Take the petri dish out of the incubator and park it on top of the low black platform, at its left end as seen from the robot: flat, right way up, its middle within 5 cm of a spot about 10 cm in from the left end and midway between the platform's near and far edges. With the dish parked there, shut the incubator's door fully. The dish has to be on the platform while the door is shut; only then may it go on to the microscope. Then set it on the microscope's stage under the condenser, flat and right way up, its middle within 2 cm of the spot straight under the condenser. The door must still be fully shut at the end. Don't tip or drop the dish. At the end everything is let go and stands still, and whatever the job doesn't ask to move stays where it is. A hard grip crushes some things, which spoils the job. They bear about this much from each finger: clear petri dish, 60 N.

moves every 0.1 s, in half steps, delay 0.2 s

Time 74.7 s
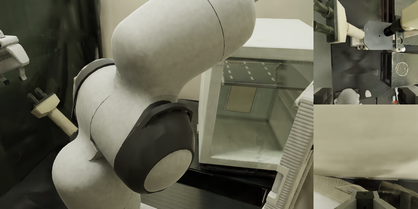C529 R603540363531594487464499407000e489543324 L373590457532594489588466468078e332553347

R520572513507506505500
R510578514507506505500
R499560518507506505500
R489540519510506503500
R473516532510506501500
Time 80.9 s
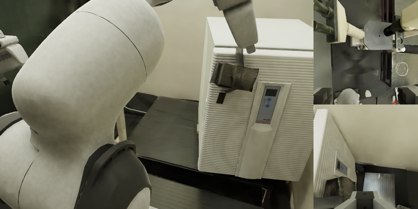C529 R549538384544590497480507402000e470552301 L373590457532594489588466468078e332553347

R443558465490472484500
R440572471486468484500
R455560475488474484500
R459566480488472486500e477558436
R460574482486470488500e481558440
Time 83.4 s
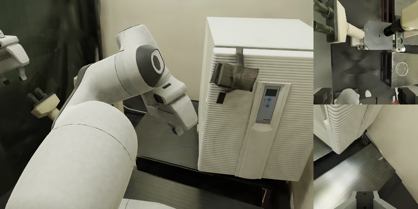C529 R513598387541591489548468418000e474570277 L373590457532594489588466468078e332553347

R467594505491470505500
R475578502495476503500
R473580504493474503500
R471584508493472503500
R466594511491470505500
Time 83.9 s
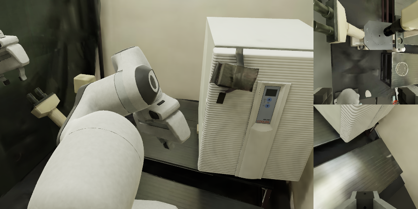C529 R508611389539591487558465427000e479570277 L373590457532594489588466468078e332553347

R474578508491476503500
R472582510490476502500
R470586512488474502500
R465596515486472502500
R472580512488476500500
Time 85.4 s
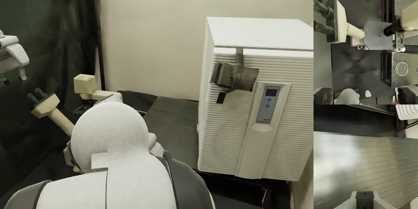C529 R492647395541590483580456460000e487555293 L373590457532594489588466468078e332553347

R486536498496492497500
R488536498496492497500e508484527
R488534498498492500500e508486527
R488534498498494498500
R494530499
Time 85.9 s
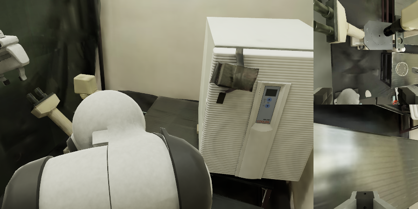C529 R490651396542589482582454465000e487552299 L373590457532594489588466468078e332553347

R498524498
R502520498
R502516498
R502514498
R502514498
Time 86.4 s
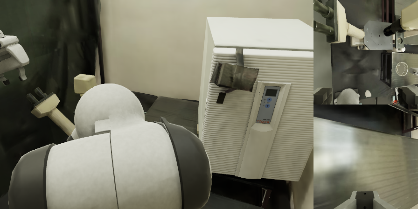C529 R488653396543589481582454466000e487550302 L373590457532594489588466468078e332553347

R505512497
R505510497
R504506499
R504502501
hold
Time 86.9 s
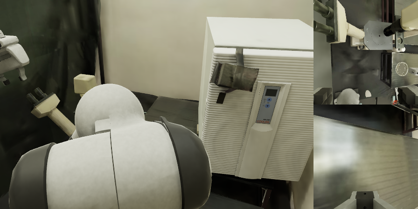C529 R488655395543588483582453467000e487550302 L373590457532594489588466468078e332553347

hold
hold
R500510500500500502540
R500522500500500502540
R500534500500500500540
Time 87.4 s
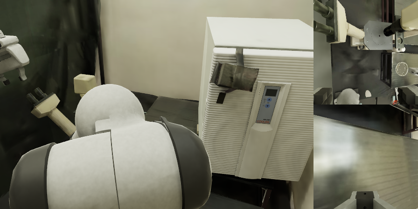C529 R489655396544588483582453467012e487550303 L373590457532594489588466468078e332553347

R500542500498500500540
R485532506498500500530
R470520512498500500513
R448508523
R429498532
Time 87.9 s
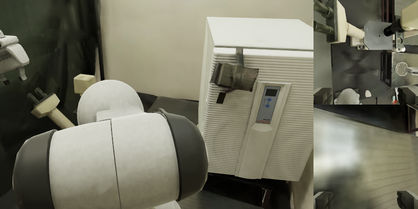C529 R487661396543589484583454467078e487547308 L373590457532594489588466468078e332553347

R416494536
R410496535
R421498531494504501500
R429500526493504503500
R451500517493504503500
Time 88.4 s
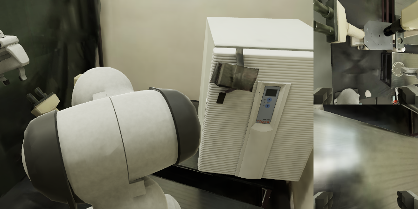C529 R476661401545589487582454467078e486545316 L373590457532594489588466468078e332553347

R466498509493504503500
R478496501493504503500
R482494497495504503500
R484492496495504503500
R484488496496504501500
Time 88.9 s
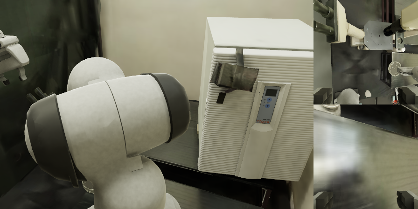C529 R472661404544588486582453468077e484543322 L373590457532594489588466468078e332553347

R488474498
R490460497
R469450505491502491500
R445442514489502482500
R435446517489502478500
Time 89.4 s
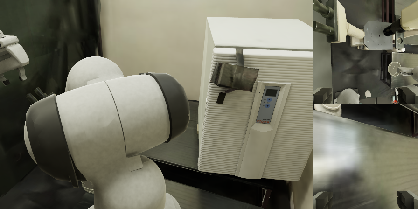C529 R470659404545588484581452467077e483543324 L373590457532594489588466468078e332553347

R418460524484502471500
R411474529479504465500
R430488524480504471500
R425494531478504468500
R426494535479504465500
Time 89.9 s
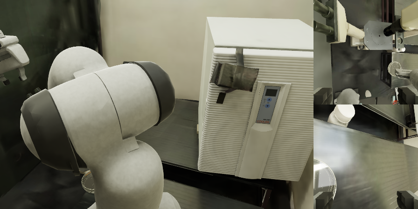C529 R458650407559578480572437470077e478542333 L373590457532594489588466468078e332553347

R438490533483502467500
R427488540483500465500
R421488541483500465500
R425486539485500467500
R421500541483500463500
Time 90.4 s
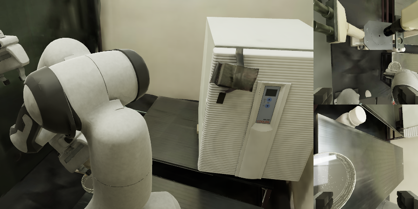C529 R446650411573563471558422476077e468545354 L373590457532594489588466468078e332553347

R419514542482500457500
R440514536485500465500
R447532532485500465500
R457538528485500467500
R466532523484500469500
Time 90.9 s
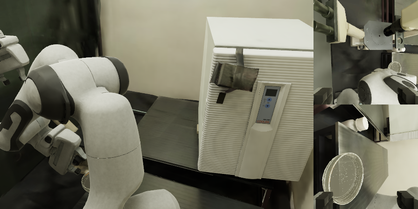C529 R433653416584543467540410483077e457555374 L373590457532594489588466468078e332553347

R472530522486500472500
R481524519489500476500
R485518518491502480500
R489508517492502485500
R491502517494500487500
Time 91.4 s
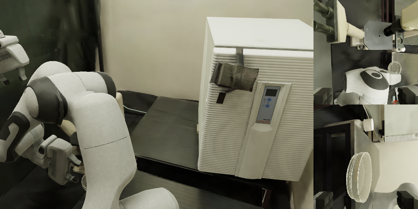C529 R429663417590525465523403490077e448568387 L373590457532594489588466468078e332553347

R491498517496500489500
R492496515496500489500
R492498515496500489500
R492496515496500489500
R494494513495500491500
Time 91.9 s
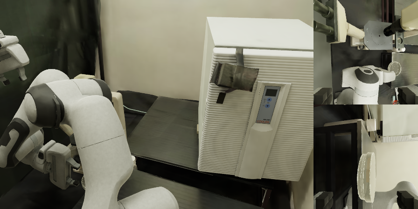C529 R428666418591519464518402492077e444573390 L373590457532594489588466468078e332553347

R494488513497500495500
R496484512
R496480512
R498478512
R499482510
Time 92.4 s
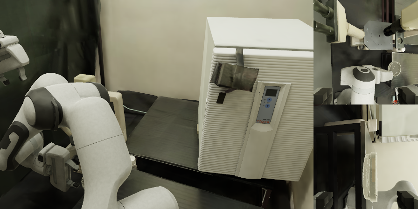C529 R428668418592517464515401493077e443575392 L373590457532594489588466468078e332553347

R499488508
R499494504
R502496502
hold
hold
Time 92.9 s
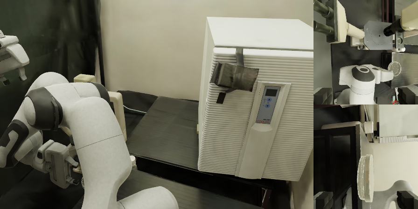C529 R427665420592516464515401492077e443575392 L373590457532594489588466468078e332553347

hold
hold
hold
R519502495497500493495
R534506491496500489495
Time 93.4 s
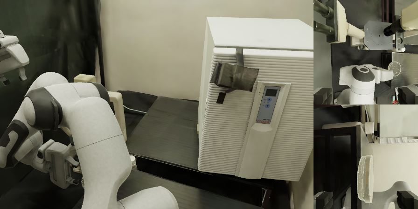C529 R428665420592516464515401494075e443576392 L373590457532594489588466468078e332553347

R542510488494500485493
R543512486494500485493
R537512485496500489495
R530510486497498493493
R526508486499498496493
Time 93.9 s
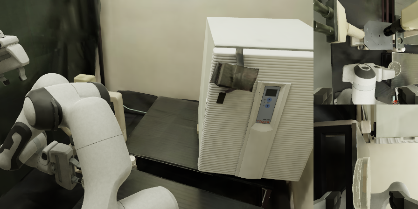C529 R433666419592509463508400496062e443576392 L373590457532594489588466468078e332553347

R524508485
R526506488
R526506488
R524504489
R520502491
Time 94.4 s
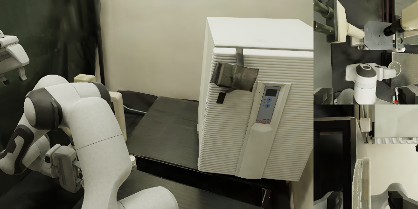C529 R436666417593505464504400498056e443576392 L373590457532594489588466468078e332553347

R515502492
R513502494
R513502494
R513504494
R513502494
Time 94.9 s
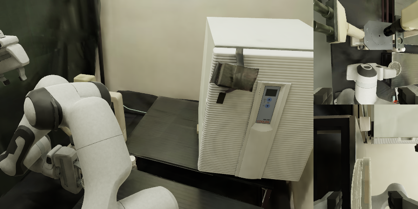C529 R437666417593504464504400498056e444575392 L373590457532594489588466468078e332553347

R509502495
R505500497
hold
R496502497
R494504499
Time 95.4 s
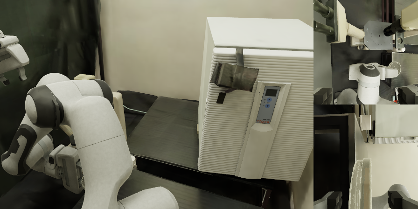C529 R439666417593507464506400497056e445573391 L373590457532594489588466468078e332553347

R496504499
R498504500
hold
hold
hold
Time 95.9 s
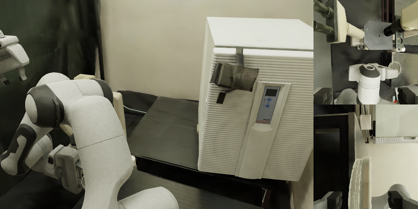C529 R439666416593507464507400497056e445573391 L373590457532594489588466468078e332553347

hold
R498504500
R498504500
R498504500498500498495
R498504500498500498495
R498502502498500498493
R498500502498500500493
R497498504500500500493
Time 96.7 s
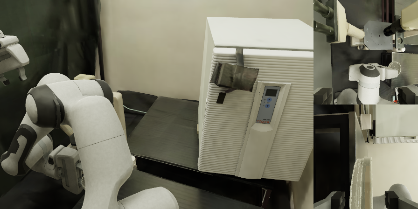C529 R439667416593507464506400497047e445573391 L373590457532594489588466468078e332553347

R495496503500500500493
R495496503500502500493
R497496504500502500493
R498496502500500500493
R498496502500500500495
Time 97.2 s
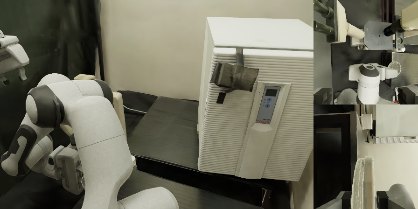C529 R439667416593507464506400497029e445574392 L373590457532594489588466468078e332553347

R500498500498500500493
R500498500498500500495
R500498500498500500495
R500498500498500500506
hold
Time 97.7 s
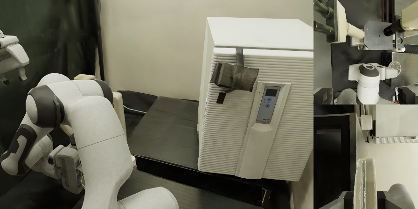C529 R439667416593507464506400497023e445574391 L373590457532594489588466468078e332553347

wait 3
R506470513497494493500
R512438526496488489500
R528414557496476489500
R539400579499464494500
R541404581500456500500
R542412571500452502500
R539434548499450504500
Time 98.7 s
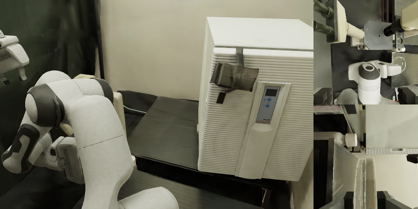C529 R443653430598499481498400499023e447570388 L373590457532594489588466468078e332553347

R536456532499446506500
R528476516499444506500
R523486507497444504500
R516492500497444504500
R515496496497444504500
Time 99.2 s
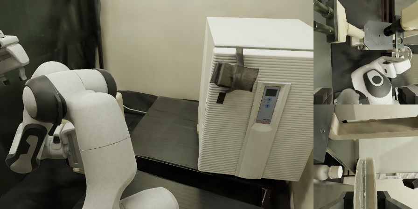C529 R445646439599499513499400498023e451562381 L373590457532594489588466468078e332553347

R509500493495444503500
R508502489495442503500
R504502486495442503500
R502502486496444501500
R498502488498444502500
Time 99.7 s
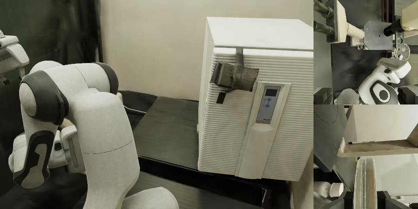C529 R443648440591499542499400499023e453556375 L373590457532594489588466468078e332553347

R494502489498444502500
R487504492497444504500
R481504493497444504500
R470504500499444504500
R459504506499446504500
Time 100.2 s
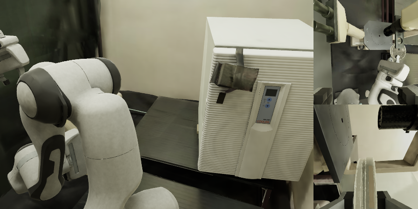C529 R438650442571499570498400500023e456552369 L373590457532594489588466468078e332553347

R447506514499450506500
R444508520499456506500
R450508521497464506500
R465518521497472506500
R478526523497480506500
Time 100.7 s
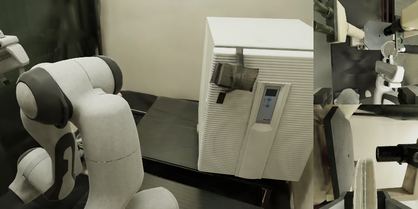C529 R426650447546498589498400499023e457551367 L373590457532594489588466468078e332553347

R488532525497486506500
R497534520495492505500
R504538517495494505500
R508538513495496505500
R510538514495498505500
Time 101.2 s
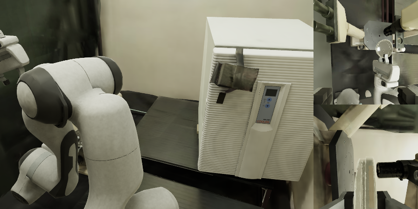C529 R422652451538498593498400499023e457552368 L373590457532594489588466468078e332553347

R512534512497500506500
R511532510497500506500
R511532510497500506500
R511532508497498506500
R511526506499498506500
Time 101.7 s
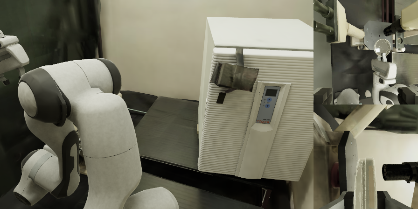C529 R422656453537499593498400500023e455554371 L373590457532594489588466468078e332553347

R512522504
R512516502
R512514502
R512512502
R512512502
